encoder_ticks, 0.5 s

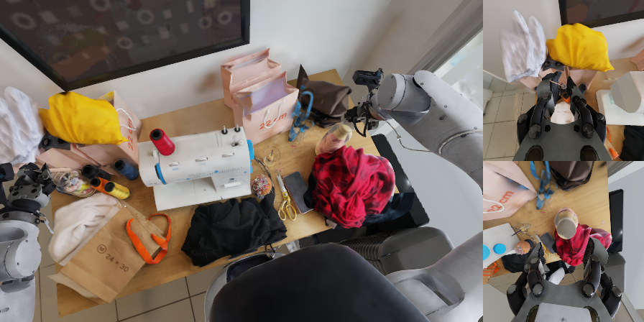R joints 50 -23 -42 -91 19 40 69, 462 -437 310, 24 -6 -97, -35 -94 -3, 80. L joints 86 -15 -99 -102 18 3 -28, 548 471 387, 93 -7 -37, -10 -99 -7, 9. Camera 213 23 1015, 30 -10 -95, -29 -96 0
2614,1787,1569,1007,2262,2499,2837,80,3032,1874,919,887,2251,2077,1727,9

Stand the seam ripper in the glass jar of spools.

2595,1784,1564,1013,2259,2490,2816,80,2838,1855,1087,1051,2246,2003,1685,0
